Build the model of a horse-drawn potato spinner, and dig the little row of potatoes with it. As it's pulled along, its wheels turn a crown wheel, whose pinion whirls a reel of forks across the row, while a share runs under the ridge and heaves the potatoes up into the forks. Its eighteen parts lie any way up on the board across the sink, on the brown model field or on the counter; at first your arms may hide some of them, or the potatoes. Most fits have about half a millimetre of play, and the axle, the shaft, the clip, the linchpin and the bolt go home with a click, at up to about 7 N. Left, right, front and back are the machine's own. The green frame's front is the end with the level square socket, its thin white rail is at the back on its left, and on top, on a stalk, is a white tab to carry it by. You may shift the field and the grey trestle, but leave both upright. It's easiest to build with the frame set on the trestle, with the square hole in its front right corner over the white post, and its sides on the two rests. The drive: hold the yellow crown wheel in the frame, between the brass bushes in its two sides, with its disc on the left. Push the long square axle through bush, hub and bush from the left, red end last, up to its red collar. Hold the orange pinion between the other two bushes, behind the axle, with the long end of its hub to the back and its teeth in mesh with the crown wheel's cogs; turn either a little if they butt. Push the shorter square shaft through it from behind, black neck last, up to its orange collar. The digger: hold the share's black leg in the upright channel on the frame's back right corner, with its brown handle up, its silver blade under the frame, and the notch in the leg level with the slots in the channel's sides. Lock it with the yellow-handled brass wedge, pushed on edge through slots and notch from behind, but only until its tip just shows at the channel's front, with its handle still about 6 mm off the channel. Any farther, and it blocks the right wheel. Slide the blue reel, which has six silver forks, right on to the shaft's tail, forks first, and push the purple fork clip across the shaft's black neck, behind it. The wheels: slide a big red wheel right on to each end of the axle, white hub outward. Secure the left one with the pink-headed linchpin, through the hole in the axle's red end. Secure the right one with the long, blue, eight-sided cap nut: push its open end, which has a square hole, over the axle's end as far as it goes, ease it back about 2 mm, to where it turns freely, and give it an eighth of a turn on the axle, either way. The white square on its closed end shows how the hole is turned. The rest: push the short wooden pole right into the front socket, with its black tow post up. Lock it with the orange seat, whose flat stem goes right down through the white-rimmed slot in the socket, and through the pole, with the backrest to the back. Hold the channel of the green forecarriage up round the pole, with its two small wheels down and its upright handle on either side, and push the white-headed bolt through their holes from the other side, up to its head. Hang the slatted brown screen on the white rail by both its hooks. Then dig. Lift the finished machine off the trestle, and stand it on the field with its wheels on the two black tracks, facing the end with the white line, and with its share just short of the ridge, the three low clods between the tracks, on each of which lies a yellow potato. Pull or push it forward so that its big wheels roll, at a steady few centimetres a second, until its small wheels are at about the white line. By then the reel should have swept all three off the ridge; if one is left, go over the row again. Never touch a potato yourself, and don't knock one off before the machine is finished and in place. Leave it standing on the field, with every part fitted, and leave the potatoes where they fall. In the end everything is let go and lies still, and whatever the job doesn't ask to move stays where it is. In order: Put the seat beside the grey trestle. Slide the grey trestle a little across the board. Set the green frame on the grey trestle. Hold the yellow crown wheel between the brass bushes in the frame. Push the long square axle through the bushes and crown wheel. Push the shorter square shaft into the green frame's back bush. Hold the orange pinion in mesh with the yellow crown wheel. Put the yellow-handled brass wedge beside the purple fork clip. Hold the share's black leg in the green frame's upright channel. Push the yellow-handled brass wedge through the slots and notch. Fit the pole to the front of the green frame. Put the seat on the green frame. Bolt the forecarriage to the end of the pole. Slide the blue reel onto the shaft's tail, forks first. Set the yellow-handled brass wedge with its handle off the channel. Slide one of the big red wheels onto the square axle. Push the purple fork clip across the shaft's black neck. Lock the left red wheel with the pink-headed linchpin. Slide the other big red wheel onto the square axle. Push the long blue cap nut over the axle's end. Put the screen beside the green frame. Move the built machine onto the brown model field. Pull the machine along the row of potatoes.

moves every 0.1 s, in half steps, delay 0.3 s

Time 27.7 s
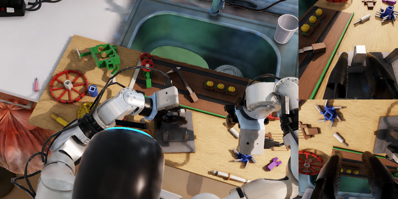C562 R553681327496599511400496502031e567634286 L526700343586552504505500400022e453684314

L525488453497506494490
L523490456497506494490
L523490458497506494490
L525488457497506494490
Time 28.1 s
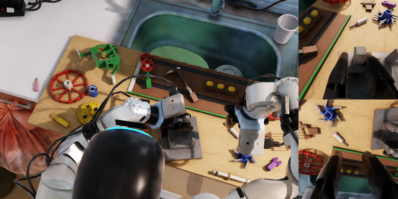C562 R553681327496599511400496502031e567634286 L530700338585552508510500400022e455687312

L520490464497508496490
L516490471497508494490
L511492480499508496490
L508496485499506496490
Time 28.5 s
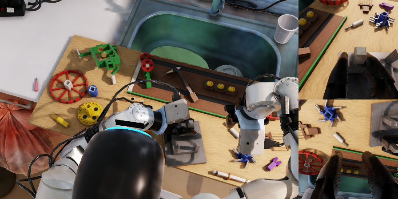C562 R553681327496599511400496502031e567634286 L531700335585552510512499401022e457688310

L508498487499506496490
L507500491500504498490
L503502495
L501504496502502498490
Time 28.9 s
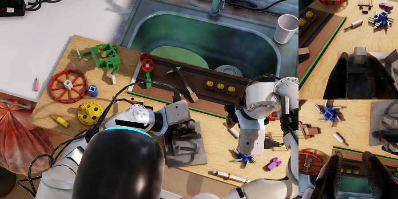C562 R553681327496599511400496502031e567634286 L532700334585552510512500401022e457688310

L503504495
L503502493
L503504493
L503504493
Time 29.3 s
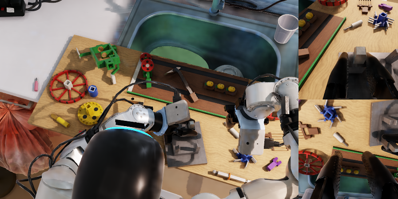C562 R553681327496599511400496502031e567634286 L532700335586551510512500401022e457688310

L503502493
L503504491
L503504493
L503502493
L501502496
L500500500500500500490
L500500500500500500516
L500500500500500500516
L500500500500500500512
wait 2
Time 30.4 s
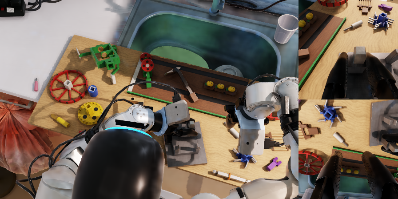C562 R553681327496599511400496502031e567634286 L532700335586550510512500401024e457688310

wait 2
L491496497
L481490497
L459478499502500502500
L441472501505498505500
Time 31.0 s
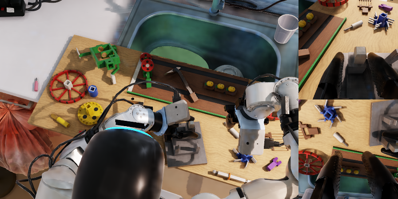C562 R553681327496599511400496502031e567634286 L532700335586550510512500401036e456688310

L418470519520494513500
L403472540536488520500
L391474562551484528514
L386472573560482533514
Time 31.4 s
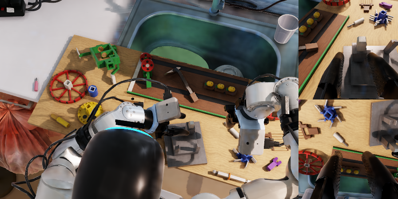C562 R553681327496599511400496502031e567634286 L524696336584552514513505401036e451687310

L384470584565480536508
L386470582567480536500
L384474584567480536500
L382472586567480536500
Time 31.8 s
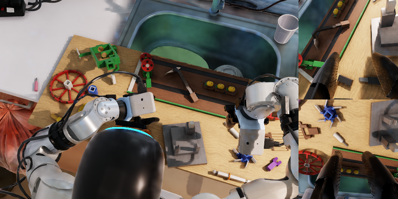C562 R553681327496599511400496502031e567634286 L503692347571559539519537409049e436680310

L388468585564482534500
L392468583562480534500
L430472554542488521500
L466480528522494511500
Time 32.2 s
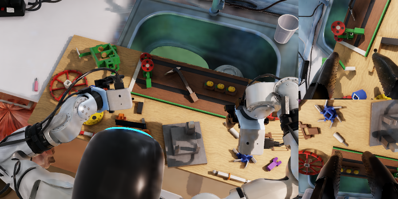C562 R553681327496599511400496502031e567634286 L482689362551553568515572432050e424672305

L486488510509498503500
L485492509506496501500
L487492508504496501500
L487492508504494501500
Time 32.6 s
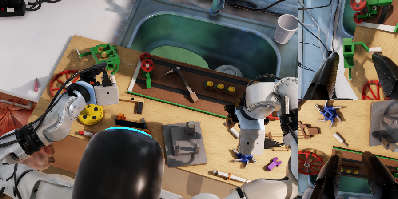C562 R553681327496599511400496502031e567634286 L473687369543543580509586449050e420669301

L491494506
L493496505
hold
hold
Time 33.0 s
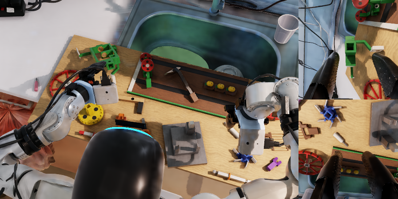C562 R553681327496599511400496502031e567634286 L472686370541541581509587451050e420669301

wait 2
L503502506500500500492
L506504511500500500492
L512510522
L515516528
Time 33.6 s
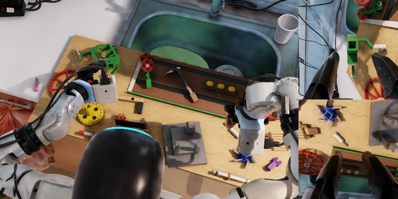C562 R553681327496599511400496502031e567634286 L471685371540541582510587452049e420669301

L509516521
L509516517
L511512516
L513510516
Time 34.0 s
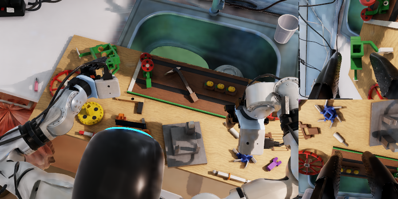C562 R553681327496599511400496502031e567634286 L472686375540540583510588453043e423670304

L510512513
L510510511
L512508512
L512508512
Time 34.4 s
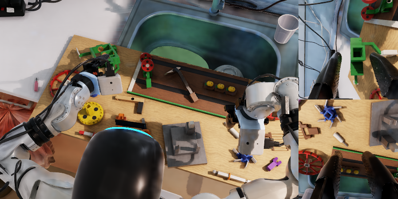C562 R553681327496599511400496502031e567634286 L473687378540540582510587453043e424671306

L512508510
L509506505500502500460
L508502501500502498460
L508500499500502498473
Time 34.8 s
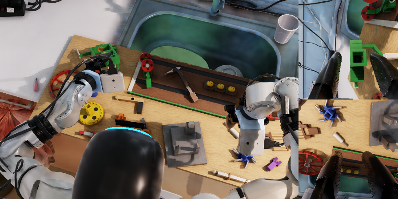C562 R553681327496599511400496502031e567634286 L474689380540541582510587452043e426672307

L506498499500502498481
L506498499500502498481
L508498499500502498481
L506498499
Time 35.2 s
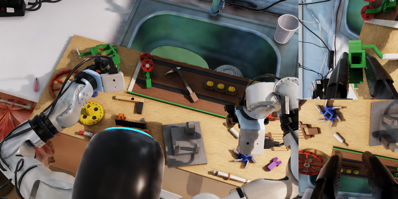C562 R553681327496599511400496502031e567634286 L474690381540541582510587452020e427672308

L504498499
hold
hold
hold
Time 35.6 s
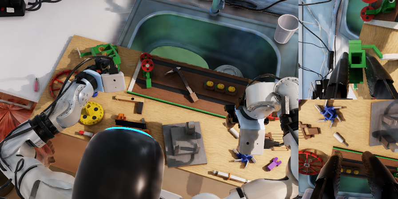C562 R553681327496599511400496502031e567634286 L475690381540541582510587452020e427673308

hold
R483494509506498511500 L502490500
R464490518509496521500 L502480500
R430480540521490541500 L500454500500498498490
R402472557529484556500 L494434501499498496490
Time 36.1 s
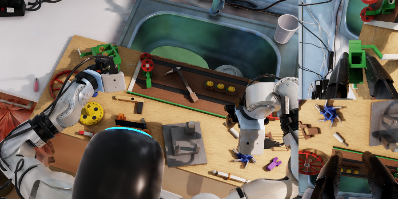C562 R553681327495599512400495502031e567634286 L475690381541541582510587452020e427672308

R385462567537482567513 L491420495495496481490
R378452575542482570513 L492418487489496467490
R377448577544482572507 L492416479481494448490
R379444579546484573500 L490416475477494437490
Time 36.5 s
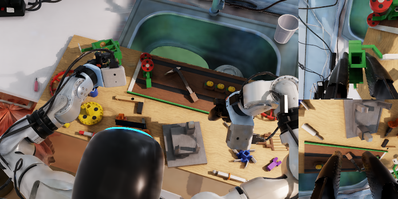C562 R542680332473595518404474495031e567637288 L476683380542541581511586451020e427670309

R383442578546486573500 L490428473474494429490
R387440577546486573500 L492440473472496428490
R392444572544486568500 L491454471472496428490
R404450568541488564500 L489464471472496430490
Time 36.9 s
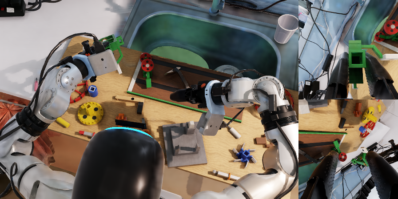C562 R516675345428563530430434473044e564650296 L476668377552535578538572442020e426669309

R449468545527496538500 L490476473473496434490
R485484523514502514500 L490484475476496437490
R503488506508502501500 L493494483484498462490
R500488500 L494500491493498485490
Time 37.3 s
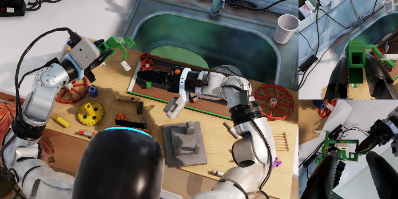C562 R496668356408523532464420453044e555660303 L475660372562524574563542434020e428675308

R498488498 L499504496
R498488498 L504506497
R498490498 L506508497
R498492500 L506508497
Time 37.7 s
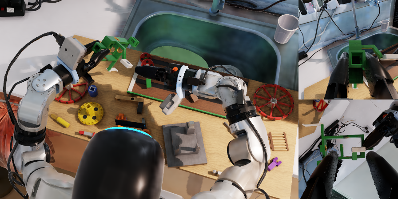C562 R494667359407517534467420450044e553662305 L473657370565513575573516434020e432680307

R498494500 L504508497
L504506497
L502504500
hold
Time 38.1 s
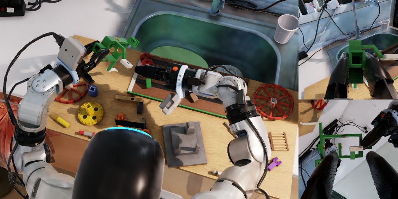C562 R494666359407516533468421448044e554662305 L473658370565514575573516433020e432680307

hold
hold
hold
R496500503
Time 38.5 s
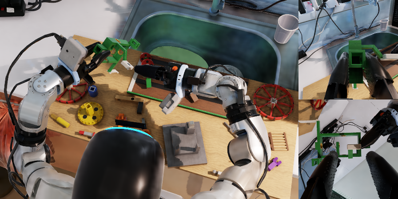C562 R494666359407516533468421448044e553661305 L474658369566514574572516433020e432680307

R490500504
R479500508504500497500
R471502509
R477504506
R481506505
R481506505501500496500
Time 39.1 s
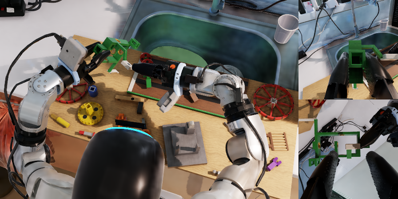C562 R492665360407515534468422447044e552661306 L474658370566514574572516433020e432680307

R479506506
R485508505
R485508505
R485508505
